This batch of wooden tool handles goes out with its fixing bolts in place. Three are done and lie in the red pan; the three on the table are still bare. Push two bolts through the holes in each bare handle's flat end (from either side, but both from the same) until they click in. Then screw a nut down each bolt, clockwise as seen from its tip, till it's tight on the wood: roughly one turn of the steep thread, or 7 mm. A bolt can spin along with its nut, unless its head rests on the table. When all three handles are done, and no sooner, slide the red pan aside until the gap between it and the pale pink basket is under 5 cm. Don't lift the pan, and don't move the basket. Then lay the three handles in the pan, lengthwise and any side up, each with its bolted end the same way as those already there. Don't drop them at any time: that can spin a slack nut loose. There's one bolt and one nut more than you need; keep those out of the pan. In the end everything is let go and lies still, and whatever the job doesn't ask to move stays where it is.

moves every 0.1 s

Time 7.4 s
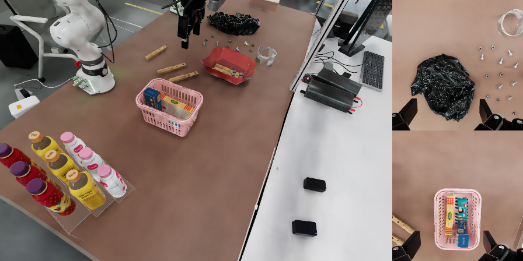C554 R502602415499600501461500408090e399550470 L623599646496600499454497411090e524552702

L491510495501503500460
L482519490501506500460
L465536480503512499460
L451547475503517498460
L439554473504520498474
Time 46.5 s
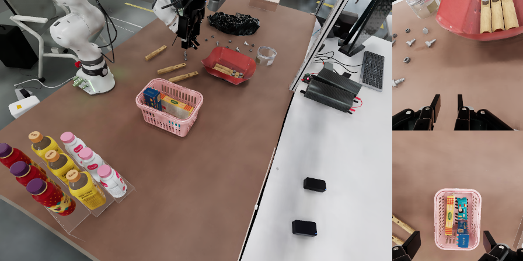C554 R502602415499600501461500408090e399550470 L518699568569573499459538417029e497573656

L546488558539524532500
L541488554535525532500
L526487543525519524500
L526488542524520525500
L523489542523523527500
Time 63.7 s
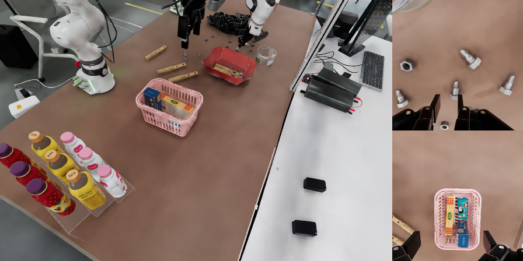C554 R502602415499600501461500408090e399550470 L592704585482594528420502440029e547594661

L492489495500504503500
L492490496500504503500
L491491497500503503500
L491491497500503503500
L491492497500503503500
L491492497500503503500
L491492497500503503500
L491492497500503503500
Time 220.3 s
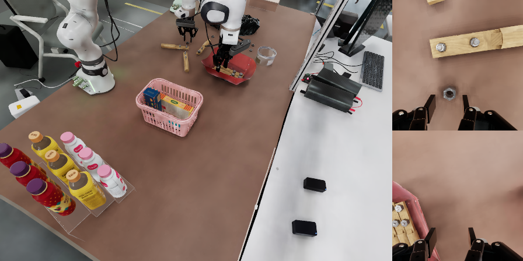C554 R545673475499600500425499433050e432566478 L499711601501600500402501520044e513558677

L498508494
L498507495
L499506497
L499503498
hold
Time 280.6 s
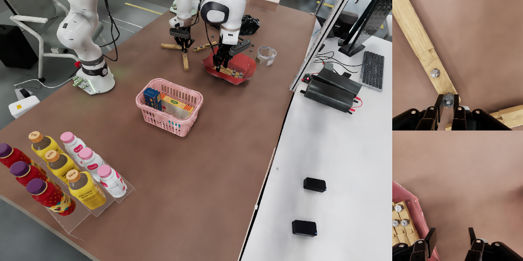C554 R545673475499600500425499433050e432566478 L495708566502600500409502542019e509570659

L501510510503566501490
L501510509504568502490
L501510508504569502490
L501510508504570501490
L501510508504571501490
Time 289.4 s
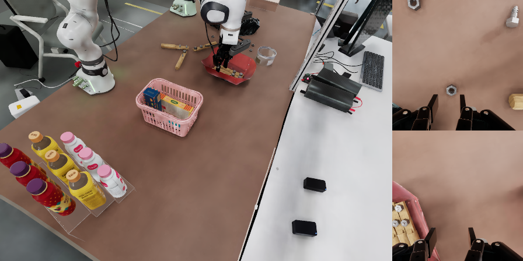C554 R545673475499600500425499433050e432566478 L578701612500600499416500446036e527558687

L497519503501500500508
L497528503501500500508
L498535501
L499537499
L500535497
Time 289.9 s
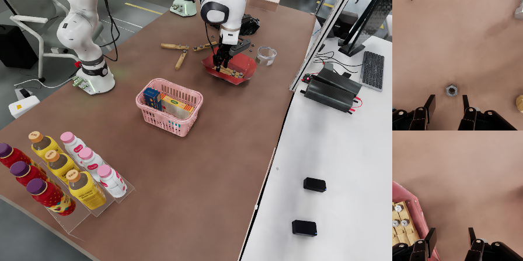C554 R545673475499600500425499433050e432566478 L577708614501600501416501446044e529560685

L500526496
L501518495
L502511495
L503508494
L503508494
L503508495
L503508495
L503508495
L502508495
L502508494
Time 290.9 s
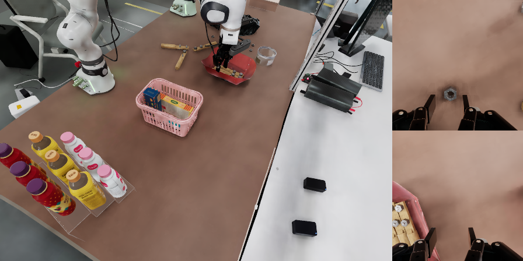C554 R545673475499600500425499433050e432566478 L576711615500600501416501446044e531562683

L502508495
L502507495
L502507495
L502507495
L502507495
L502507495
L502507495
L502505496
L501503498
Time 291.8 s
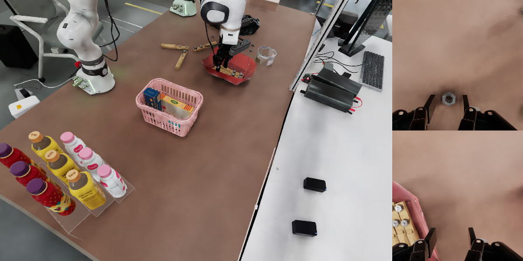C554 R545673475499600500425499433050e432566478 L577713613500600500416500446044e533563682

hold
hold
hold
hold
L501499500500500500460
L500499500500500500460
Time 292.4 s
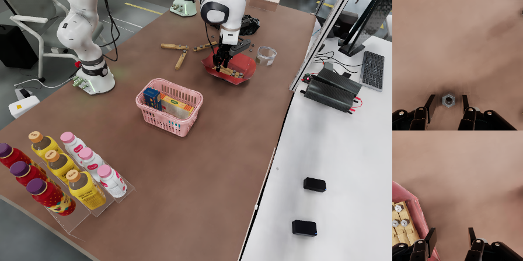C554 R545673475499600500425499433050e432566478 L577713613500600500416500446034e533563682

L500499500500500500460
L500499501500500500474
L500499501500500500481
L500499501500500500481
L500499501500500500481
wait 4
L500486501
L500472501
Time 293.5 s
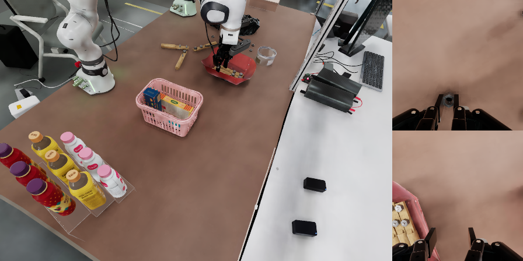C554 R545673475499600500425499433050e432566478 L577713613500600500416500446019e532562682

L500446501
L497424503
L489410500500495502490
L481405498500491502490
L461434487500476502490
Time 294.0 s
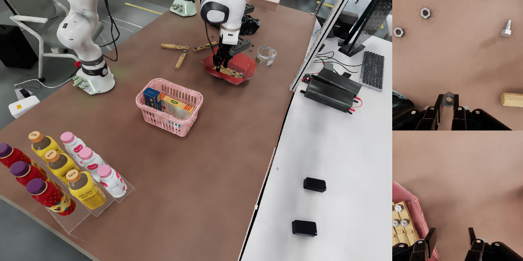C554 R545673475499600500425499433050e432566478 L578688610502600500421502439019e522555690

L461462487500477502490
L447489477500466503490
L454504483500473504490
L447509478500464505490
L458508483500472504490
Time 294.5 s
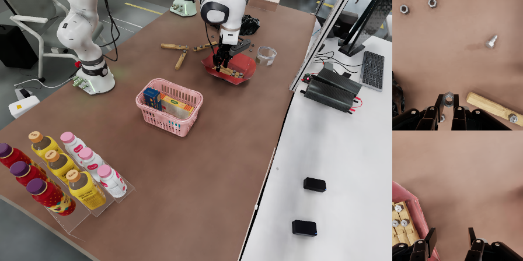C554 R545673475499600500425499433050e432566478 L563682602503600500449502414019e514552691

L451508475500464504490
L461506480500472504490
L453507472499464503490
L463505476499472503490
L454506468499464503490
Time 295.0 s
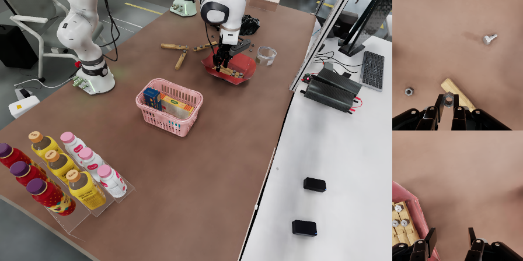C554 R545673475499600500425499433050e432566478 L549684595502600500489501401019e512553688

L464506473499472503490
L456507467499465503490
L465507473500473502490
L457508467500465502490
L466507473500473502490
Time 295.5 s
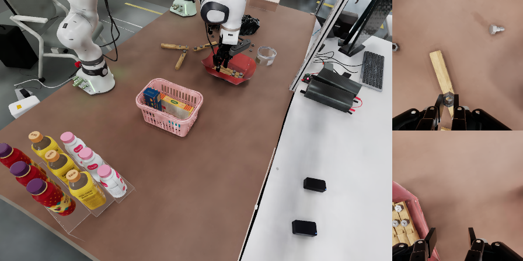C554 R545673475499600500425499433050e432566478 L534685585501600500531499405019e511554683

L458508467500465501490
L468506474501473501490
L459507468501465501490
L469506475501473501490
L459508469501463501490
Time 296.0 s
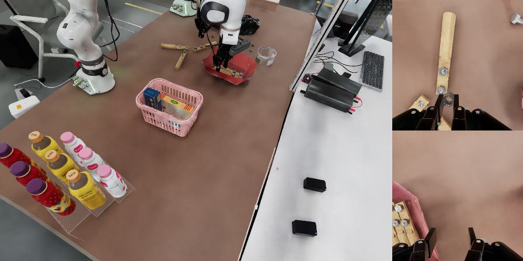C554 R545673475499600500425499433050e432566478 L520687575501600498567498425019e509557677

L449509463502455501490
L451509464502456501490
L456509468502464501490
L465508474503471501490
L474507478503474501490
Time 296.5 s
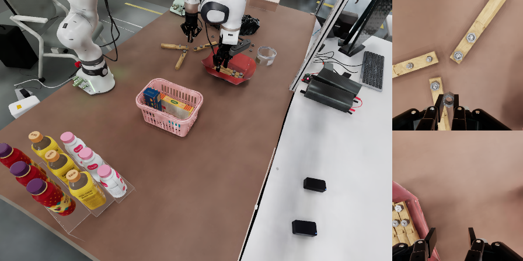C554 R545673475499600500425499433050e432566478 L503689564501600498594498465019e504562669

L480505483503478502490
L480503486502481502490e446511486
L479502488502484501490
L480503489502486501490
L482505489502487501490
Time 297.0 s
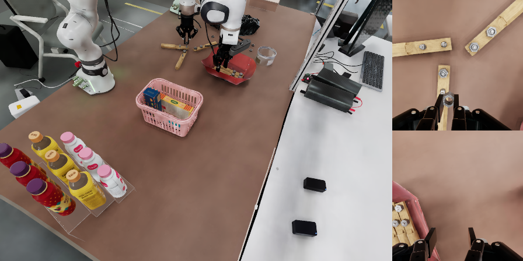C554 R545673475499600500425499433050e432566478 L497690559501600499599498484019e487565665

L484506489502486502490
L485510489502486502490
L484513488502486501490
L487514491502489501490e458526489
L491513493501493501490
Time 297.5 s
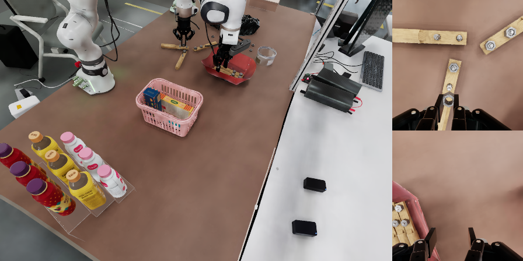C554 R545673475499600500425499433050e432566478 L493692556501600499600499499019e473570663

L495509495501497501490
L497506497e488511495
L498502498501499502490e493507496
L497500500501499503490
L495501500502500503490
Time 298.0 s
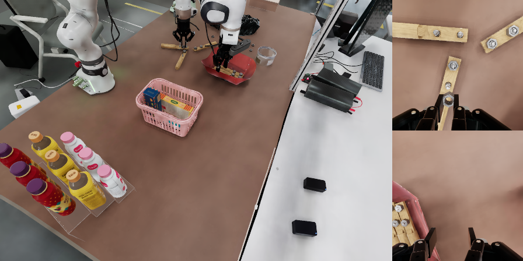C554 R545673475499600500425499433050e432566478 L493694555503600499600497502019e469573662

L494502501502500503490
L494502501502500503490
L494502500501500503490
L494502500501500503490
L494502500501500503490
L495502500501500503490
L495502500501501503490
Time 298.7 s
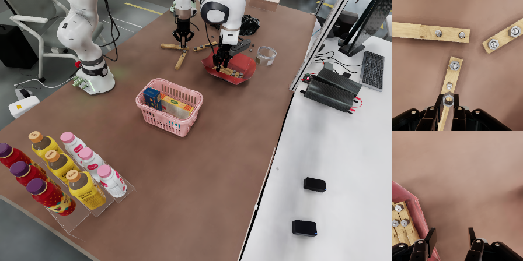C554 R545673475499600500425499433050e432566478 L493693555502600499600498502019e469573662

L496502501
L496502501
L497502501
L497513500
L497524499
L498530499
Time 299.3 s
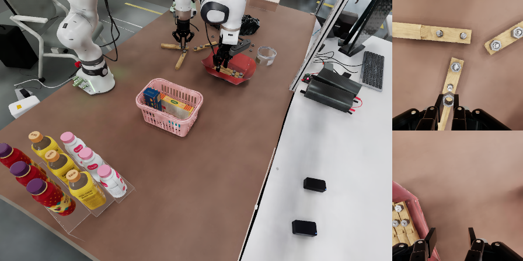C554 R545673475499600500425499433050e432566478 L492696556501600500600499503019e468574661

L498533498e481526486
L498525496e483522489
L499516495
L499507495
L498501495
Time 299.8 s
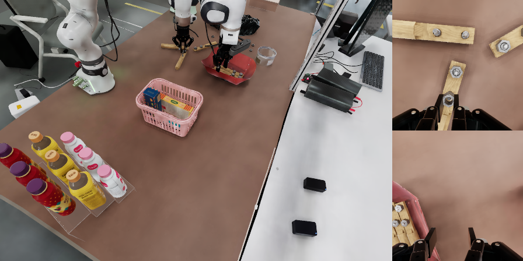C554 R545673475499600500425499433050e432566478 L492703556501600500600499503019e464580658

L499499497
hold
hold
L499502501
L499503501
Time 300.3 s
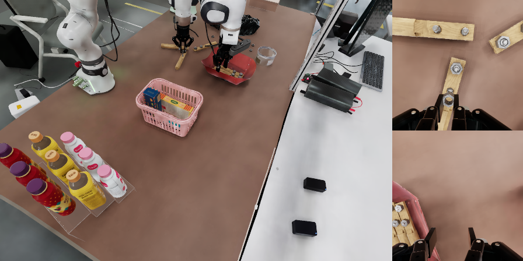C554 R545673475499600500425499433050e432566478 L492702555501600499600499502019e464580658

L500503502
L500502502
L500502502
L500502502
L500502502
L500504502
L500507502
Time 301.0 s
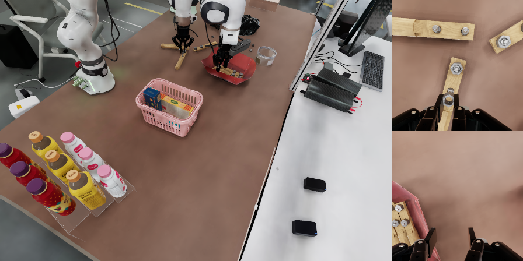C554 R545673475499600500425499433050e432566478 L492703555500600499600500501019e463580658

L500508502
L500509501e487513498
L500508501e485514498
L500508500
L500509500
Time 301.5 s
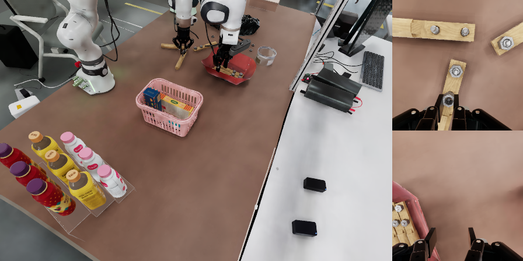C554 R545673475499600500425499433050e432566478 L492705555499600499600501501019e460583658

L499509500
L500508502502500499490e488513498
L500508505e486513500
L500509507
L500510509502500498490
